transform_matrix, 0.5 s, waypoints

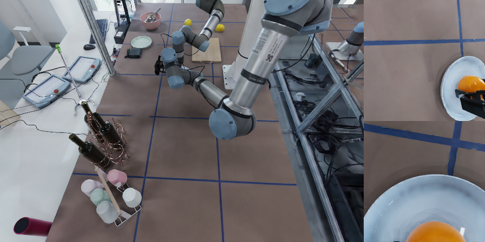R 468 -2 21, 0 0 -100, 17 -99 0, 85. L 482 186 146, -4 -42 -90, -9 -90 43, 87. Camera 383 1102 1001, 4 -56 -83, -100 -5 -1
right matrix: 0.986 0.166 -0.003 0.468 0.166 -0.986 -0.004 -0.002 -0.003 0.003 -1.000 0.021; gripper: 0.085
left matrix: 0.996 -0.085 -0.038 0.482 -0.093 -0.900 -0.425 0.186 0.002 0.427 -0.904 0.146; gripper: 0.087

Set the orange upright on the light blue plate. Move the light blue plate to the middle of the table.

right matrix: 0.986 0.166 -0.001 0.459 0.166 -0.986 0.000 -0.004 -0.001 0.000 -1.000 0.091; gripper: 0.088
left matrix: 0.996 -0.086 -0.038 0.482 -0.094 -0.900 -0.425 0.186 0.002 0.427 -0.904 0.146; gripper: 0.088
